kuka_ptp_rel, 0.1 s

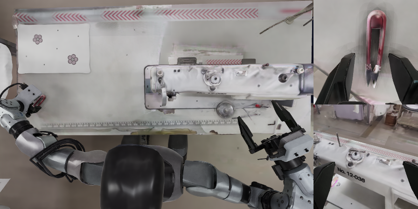R joints 25 -66 -109 -23 80 80 54, 174 -264 322, 85 44 -29, 45 -89 -3, 82. L joints -27 81 -15 61 3 -1 -72, 159 485 14, 6 7 -100, -64 -76 -9, 41. Camera 198 -35 768, -3 2 -100, 3 -100 -3

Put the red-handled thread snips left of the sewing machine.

L: PTP_REL {A1 -0.11, A2 0.02, A3 0.02, A4 0.25, A5 0.03, A6 -0.12, A7 -0.01}
L: GRIP(39.8)
